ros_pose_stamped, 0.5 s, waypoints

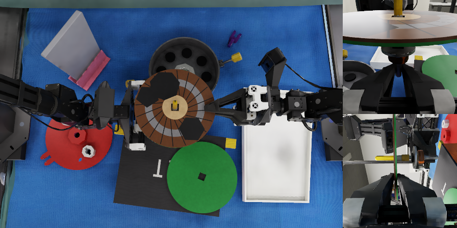R 0 -72 203, -1 100 2, -1 2 -100, 4. L -1 3 137, 1 -100 1, -100 -1 1, 7. Camera -141 -7 792, 21 2 -98, 1 -100 -2
right_pose: {position: {x: 0.0001, y: -0.0723, z: 0.2032}, orientation: {x: -0.700, y: 0.002, z: 0.006, w: 0.715}}
right_gripper: {position: 0.0039}
left_pose: {position: {x: -0.0007, y: 0.0030, z: 0.1373}, orientation: {x: 0.502, y: -0.492, z: 0.502, w: 0.504}}
left_gripper: {position: 0.0070}

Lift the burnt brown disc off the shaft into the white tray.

right_pose: {position: {x: -0.0019, y: -0.0746, z: 0.2567}, orientation: {x: -0.701, y: 0.002, z: 0.007, w: 0.714}}
right_gripper: {position: 0.0000}
left_pose: {position: {x: -0.0007, y: 0.0030, z: 0.1372}, orientation: {x: 0.502, y: -0.492, z: 0.503, w: 0.503}}
left_gripper: {position: 0.0000}
